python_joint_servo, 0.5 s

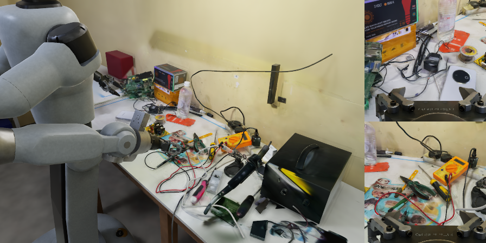R joints -139 66 54 139 23 -11 -12, 268 -275 132, 83 21 -53, 26 -97 2, 97. L joints 106 -62 -67 -121 -10 31 57, 355 310 119, 64 -47 -61, -60 -80 -1, 91. Camera -217 -922 684, 54 68 -49, 78 -62 0
right.servo_j([-2.431, 1.153, 0.944, 2.420, 0.403, -0.197, -0.211])
right.gripper.move(0.097)
left.servo_j([1.855, -1.081, -1.166, -2.111, -0.176, 0.542, 1.001])
left.gripper.move(0.091)

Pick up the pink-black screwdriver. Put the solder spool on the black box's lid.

right.servo_j([-2.562, 1.131, 1.125, 2.374, 0.433, -0.160, -0.317])
right.gripper.move(0.079)
left.servo_j([1.758, -1.016, -0.961, -2.120, -0.146, 0.594, 0.921])
left.gripper.move(0.089)
